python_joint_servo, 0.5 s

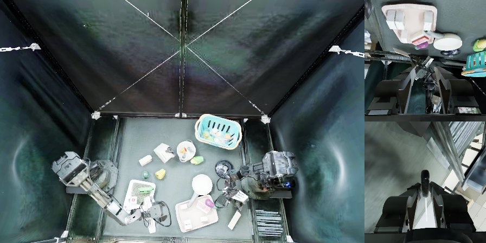R joints -1 2 63 53 62 -84, -150 -337 46, -70 -29 -65, -44 -54 72, 10. L joints -41 2 25 -118 -48 83, -175 55 186, 20 -77 -61, 96 27 -3, 30. Camera -206 -1 1244, 44 -1 -90, 2 -100 2
right.servo_j([-0.013, 0.036, 1.094, 0.931, 1.075, -1.472])
right.gripper.move(0.010)
left.servo_j([-0.722, 0.036, 0.444, -2.058, -0.844, 1.455])
left.gripper.move(0.030)

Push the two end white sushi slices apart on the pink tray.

right.servo_j([-0.032, 0.166, 1.067, 0.940, 1.121, -1.578])
right.gripper.move(0.000)
left.servo_j([-0.726, 0.056, 0.451, -2.055, -0.848, 1.452])
